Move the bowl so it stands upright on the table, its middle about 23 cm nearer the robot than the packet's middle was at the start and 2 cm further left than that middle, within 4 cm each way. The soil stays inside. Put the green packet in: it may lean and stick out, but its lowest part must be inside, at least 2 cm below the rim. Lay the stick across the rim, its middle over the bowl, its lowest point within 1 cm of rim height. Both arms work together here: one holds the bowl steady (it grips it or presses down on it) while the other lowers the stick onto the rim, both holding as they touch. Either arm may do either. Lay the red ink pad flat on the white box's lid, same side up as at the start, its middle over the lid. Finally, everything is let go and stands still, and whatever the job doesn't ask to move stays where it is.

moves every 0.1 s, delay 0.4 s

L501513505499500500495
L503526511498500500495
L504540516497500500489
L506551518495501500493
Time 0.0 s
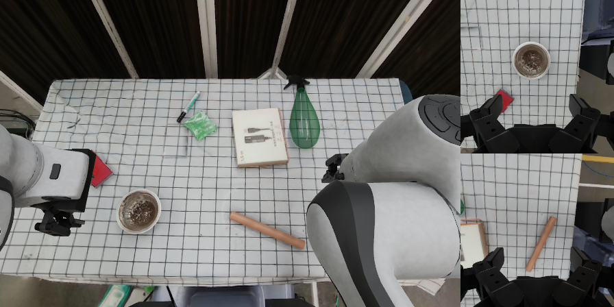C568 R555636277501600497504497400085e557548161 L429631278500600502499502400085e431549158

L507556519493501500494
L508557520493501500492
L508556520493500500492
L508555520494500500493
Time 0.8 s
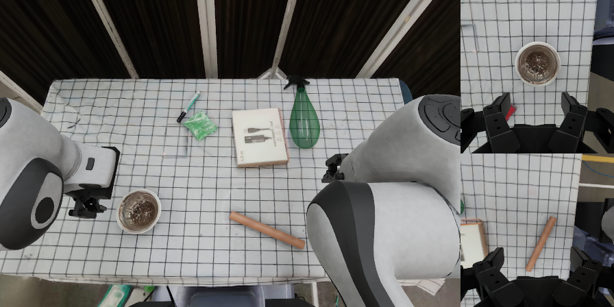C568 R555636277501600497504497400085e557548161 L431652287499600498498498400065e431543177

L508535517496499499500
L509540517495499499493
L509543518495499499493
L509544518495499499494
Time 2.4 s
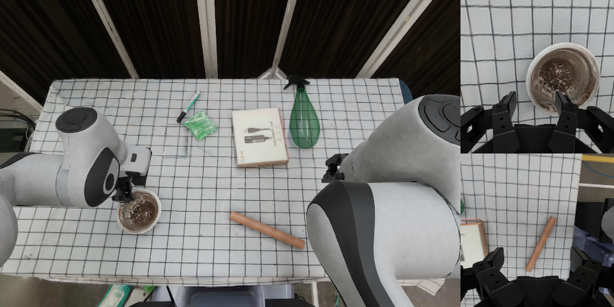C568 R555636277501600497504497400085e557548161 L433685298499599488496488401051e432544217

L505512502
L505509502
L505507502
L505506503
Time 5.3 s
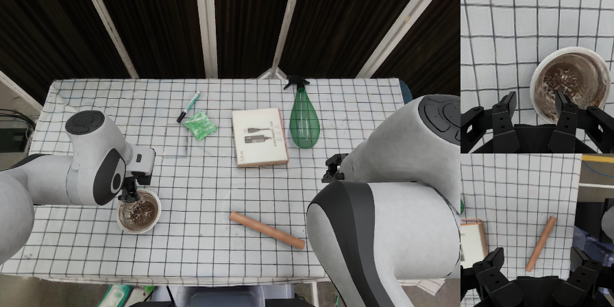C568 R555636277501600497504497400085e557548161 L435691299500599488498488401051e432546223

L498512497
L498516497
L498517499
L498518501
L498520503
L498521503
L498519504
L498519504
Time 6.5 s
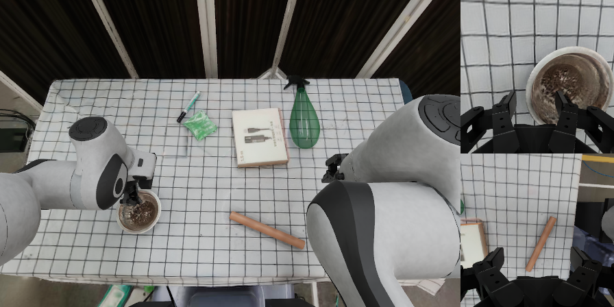C568 R555636277501600497504497400085e557548161 L435695297500599487498487401051e432547225

L498510505
L498510505
L498509504
L498507503
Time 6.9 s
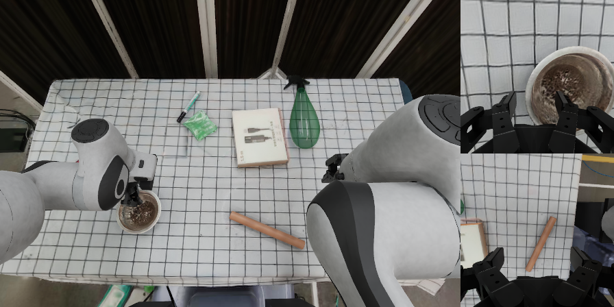C568 R555636277501600497504497400085e557548161 L435696297500599487498487401051e432548227

L498504504
L498501504
L498499504
L499498503
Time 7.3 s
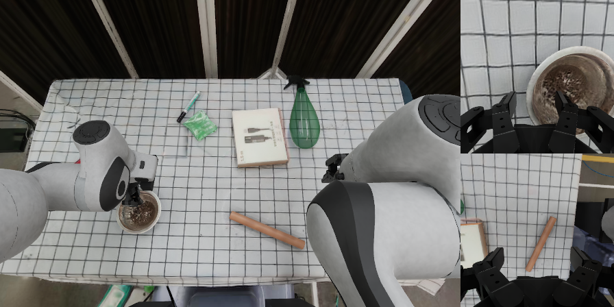C568 R555636277501600497504497400085e557548161 L435699297500599487498487401051e432548228

L499498500
hold
L500499498
L500499498
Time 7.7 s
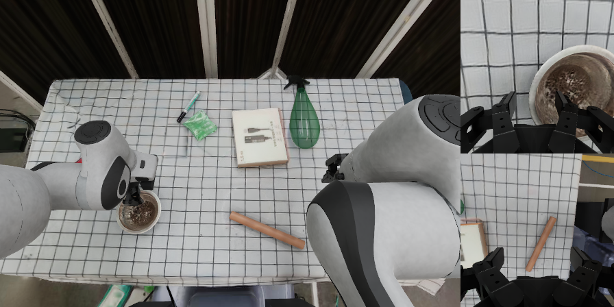C568 R555636277501600497504497400085e557548161 L434699298500599488498488401051e432549230

L500499498
L500499498
L500499498
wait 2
L500499499500501500460
L500499500500501500460
L500499500500500500460
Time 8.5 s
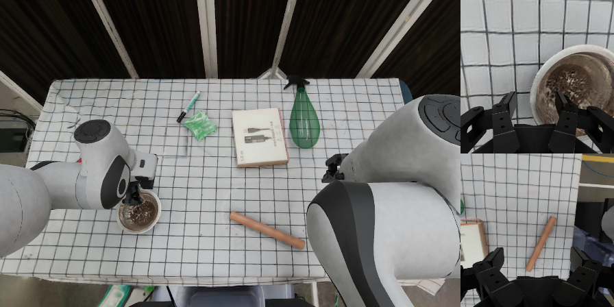C568 R555636277501600497504497400085e557548161 L434699298500599487498487401051e432549230

L500499500500500500467
L500499500500500500482
L500499500501500500491
L500499500501500500491
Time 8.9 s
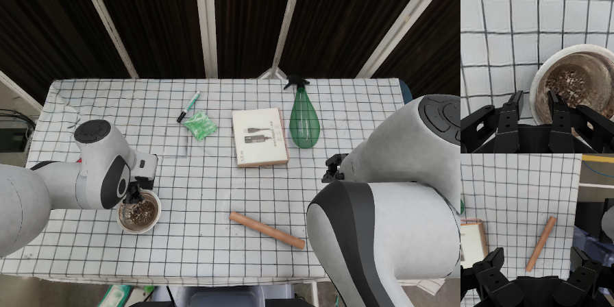C568 R555636277501600497504497400085e557548161 L434699298500599487498487401026e432549230

L500499500501500500491
hold
hold
hold
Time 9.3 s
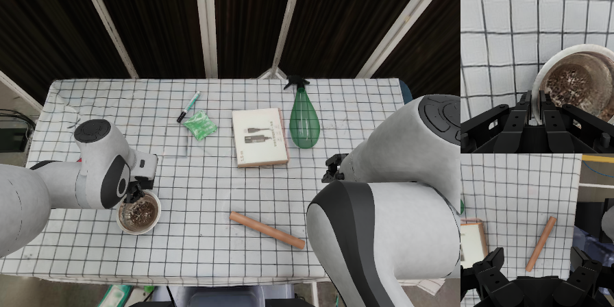C568 R555636277501600497504497400085e557548161 L434699298500599487498487401009e432549229

hold
L500492499
L500485499
L500473499
L500463497
L500468495
L500477495
L500488494
L500497492
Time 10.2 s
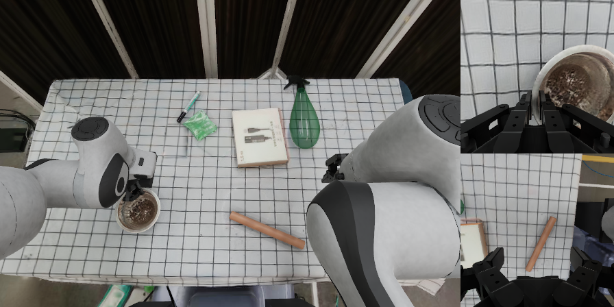C568 R555636277501600497504497400085e557548161 L434696299500599488498488401009e432548227

L500500492
L500500493
L500499495
L500498498
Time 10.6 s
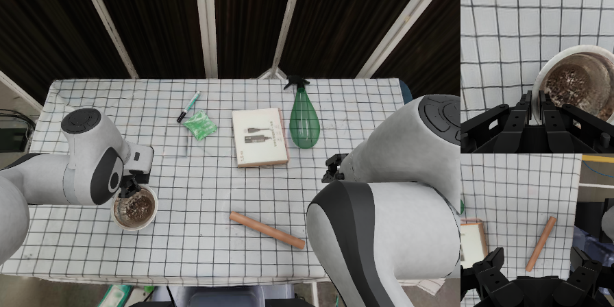C568 R555636277501600497504497400085e557548161 L434689300500599490498490401009e432545221

L500498499
L500498500
L500498500
hold
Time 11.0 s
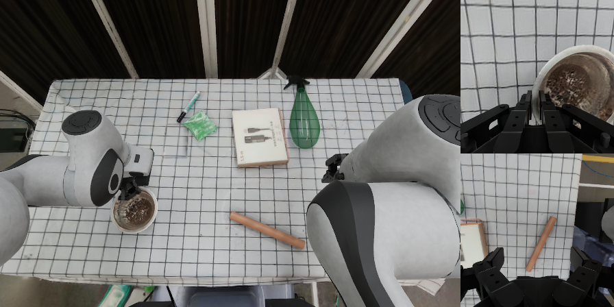C568 R555636277501600497504497400085e557548161 L434689298500599488498488401009e432545221

hold
hold
hold
hold
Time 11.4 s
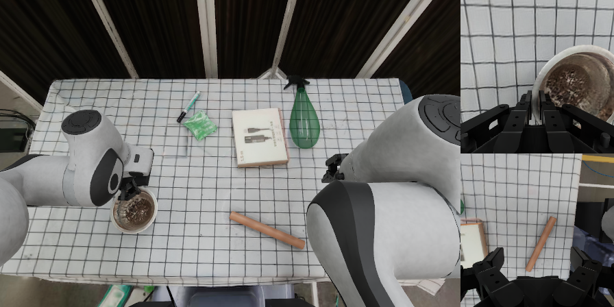C568 R555636277501600497504497400085e557548161 L434689298500599488498488401009e432545221

L513501506500502500491
L527500513500503500491
L526500513500503500491
L534501520500503500491
L539502524499503501491
L544504529499503501491
L536507526
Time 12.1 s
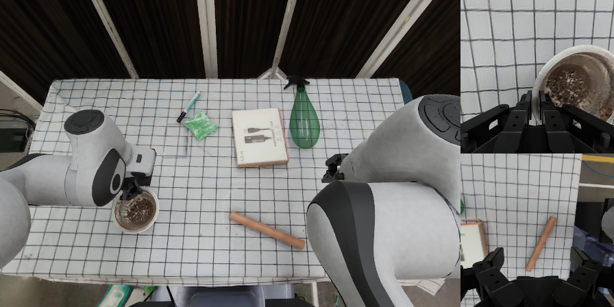C568 R555636277501600497504497400085e557548161 L438688299500599488494488401009e433545221

L537510527498502501491
L538512528498502501491
L541512530498502501491
L546513532499502501491
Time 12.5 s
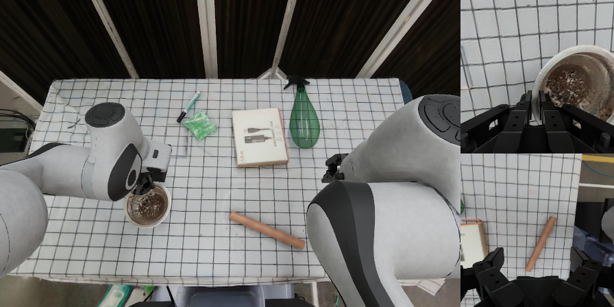C568 R555636277501600497504497400085e557548161 L447686302499599489490489401009e435546221

L548514533499503501491
L539514529
L534522528
L530529527
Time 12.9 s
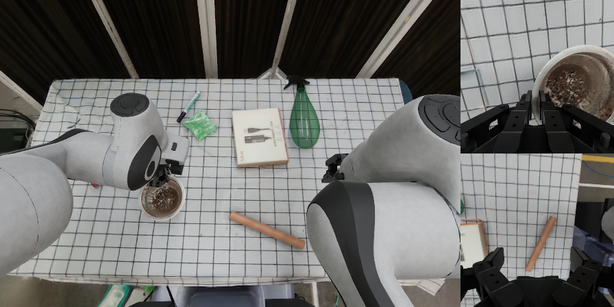C568 R555636277501600497504497400085e557548161 L457686307499599489486489402009e437548226

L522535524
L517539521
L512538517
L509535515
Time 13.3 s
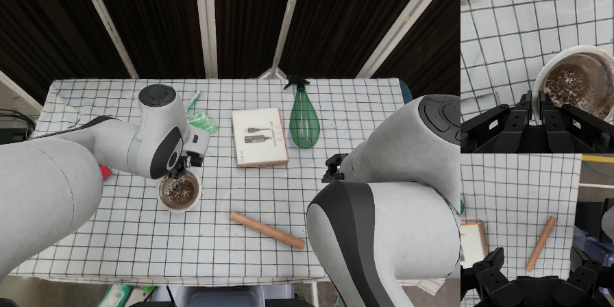C568 R555636277501600497504497400085e557548161 L468687313500599489483489402008e441551232

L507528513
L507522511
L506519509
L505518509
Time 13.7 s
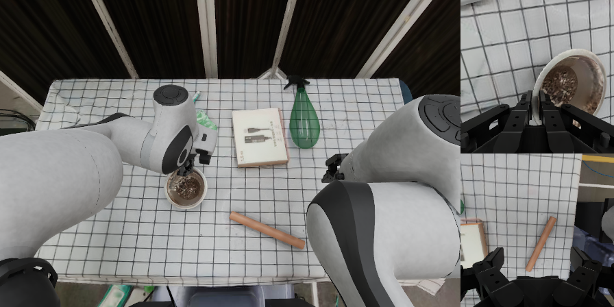C568 R555636277501600497504497400085e557548161 L472694316499599488482488402008e443555238

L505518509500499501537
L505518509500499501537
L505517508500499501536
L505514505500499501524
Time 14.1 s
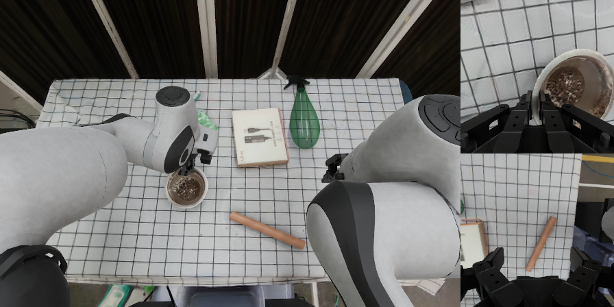C568 R555636277501600497504497400085e557548161 L472696317499599488483488402008e443556240

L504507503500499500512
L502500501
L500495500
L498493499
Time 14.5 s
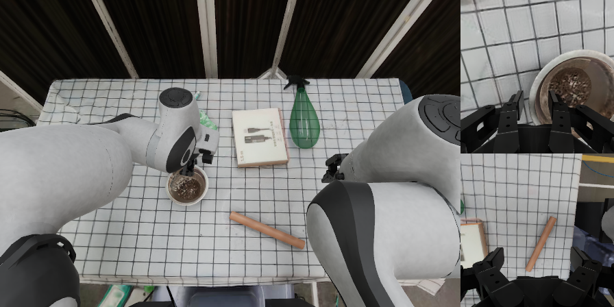C568 R555636277501600497504497400085e557548161 L473699318498599488483488402038e444558243

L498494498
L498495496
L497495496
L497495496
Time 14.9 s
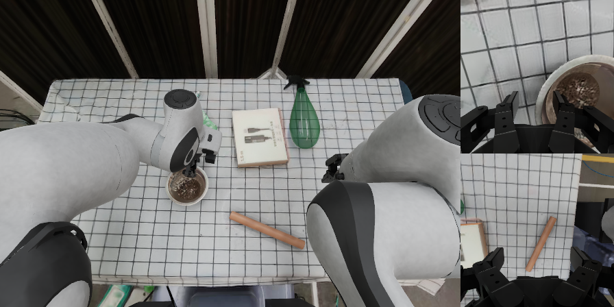C568 R555636277501600497504497400085e557548161 L474702320498599488484488402044e444560245

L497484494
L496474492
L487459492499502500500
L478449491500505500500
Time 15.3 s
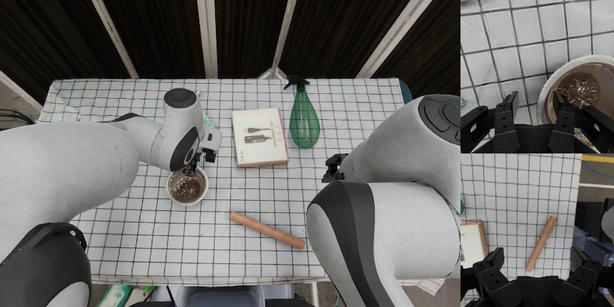C568 R555636277501600497504497400085e557548161 L474701320498599489484489402044e444560245

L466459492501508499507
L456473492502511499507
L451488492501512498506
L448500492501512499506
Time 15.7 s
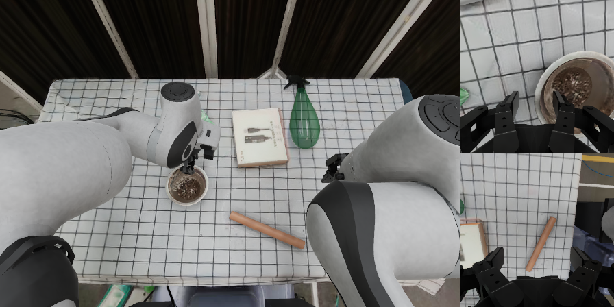C568 R555636277501600497504497400085e557548161 L473694320497599488484488402044e443557241

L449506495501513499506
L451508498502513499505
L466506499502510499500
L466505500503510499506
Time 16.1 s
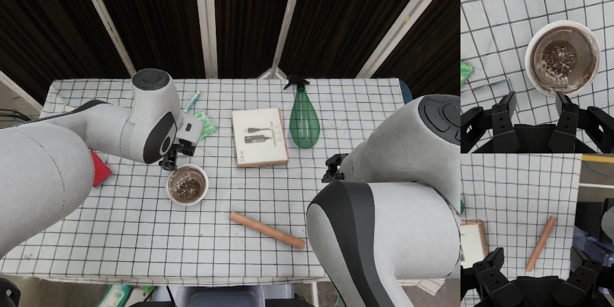C568 R555636277501600497504497400085e557548161 L458683319497599490475489404052e438551233

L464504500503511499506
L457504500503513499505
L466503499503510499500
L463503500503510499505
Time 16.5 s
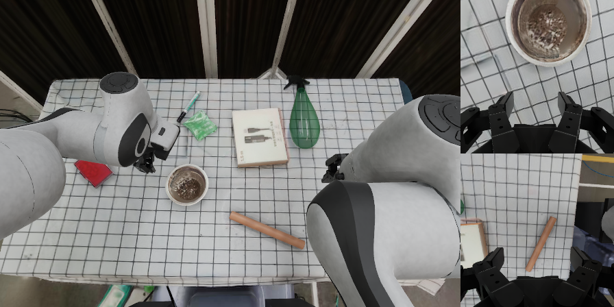C568 R555636277501600497504497400085e557548161 L446685319497600490467490406057e435550232

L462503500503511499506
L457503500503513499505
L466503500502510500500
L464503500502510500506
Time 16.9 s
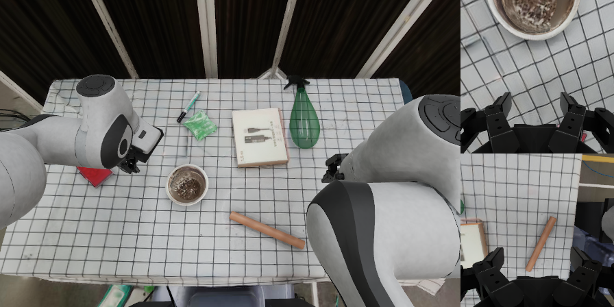C568 R555636277501600497504497400085e557548161 L435686319498600492459492409063e432550232

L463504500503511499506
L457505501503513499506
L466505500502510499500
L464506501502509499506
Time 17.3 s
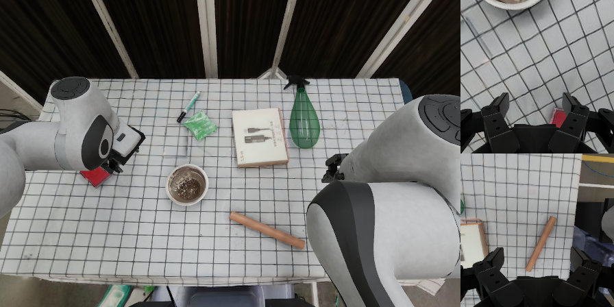C568 R555636277501600497504497400085e557548161 L424686320498600494452494413069e429550231

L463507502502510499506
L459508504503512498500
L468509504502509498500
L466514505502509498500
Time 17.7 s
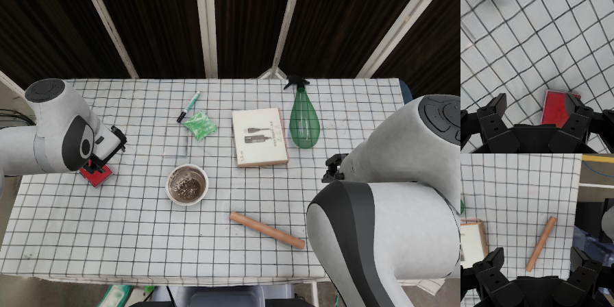C568 R555636277501600497504497400085e557548161 L412686320498600496444495417075e426550231

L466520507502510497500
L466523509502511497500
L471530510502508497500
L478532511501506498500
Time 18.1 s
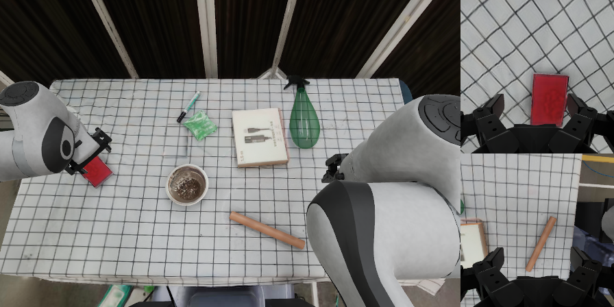C568 R555636277501600497504497400085e557548161 L401686319497600497437496423080e422550231

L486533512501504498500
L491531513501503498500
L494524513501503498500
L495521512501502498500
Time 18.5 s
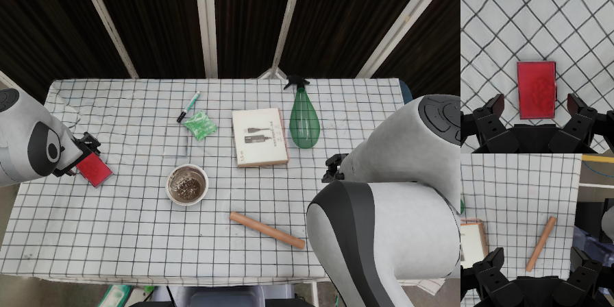C568 R555636277501600497504497400085e557548161 L392689318498600499431498428080e419552233

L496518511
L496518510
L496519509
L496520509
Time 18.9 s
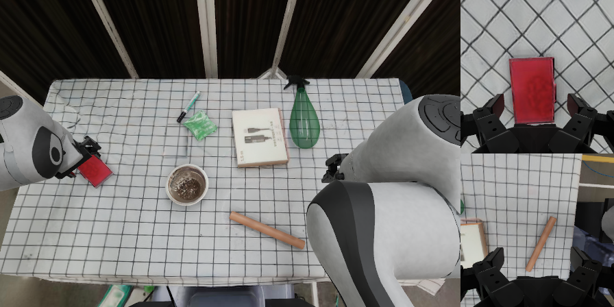C568 R555636277501600497504497400085e557548161 L390696318499600498429498429080e417555237

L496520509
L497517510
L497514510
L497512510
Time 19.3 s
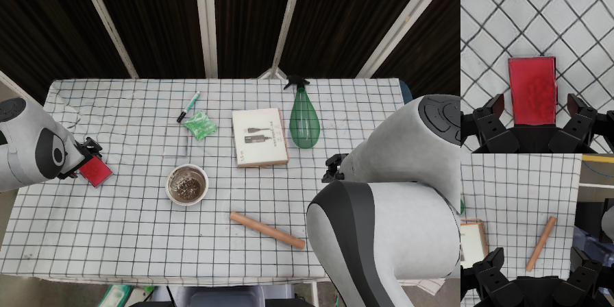C568 R555636277501600497504497400085e557548161 L389698318499600499429498429080e416556239

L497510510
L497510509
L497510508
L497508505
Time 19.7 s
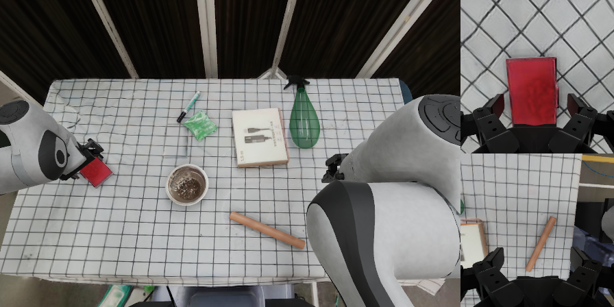C568 R555636277501600497504497400085e557548161 L389700318499600498429498429080e416557240

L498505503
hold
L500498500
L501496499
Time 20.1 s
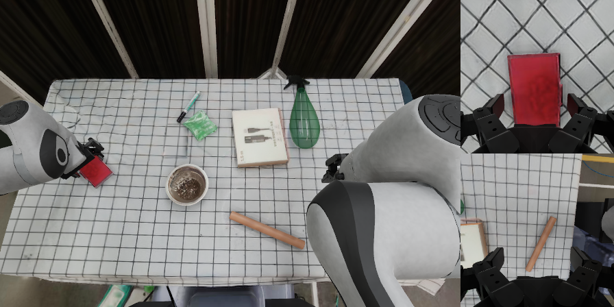C568 R555636277501600497504497400085e557548161 L389703320500600500429500430080e415558242

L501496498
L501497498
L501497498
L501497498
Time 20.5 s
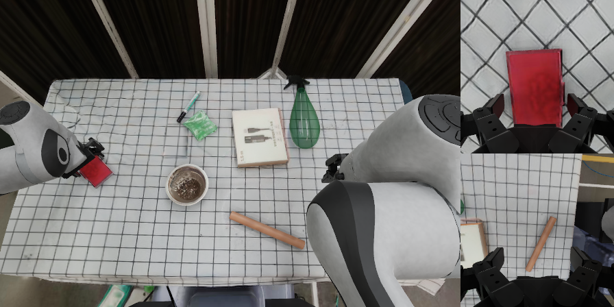C568 R555636277501600497504497400085e557548161 L388704321500600500428500430080e414560243

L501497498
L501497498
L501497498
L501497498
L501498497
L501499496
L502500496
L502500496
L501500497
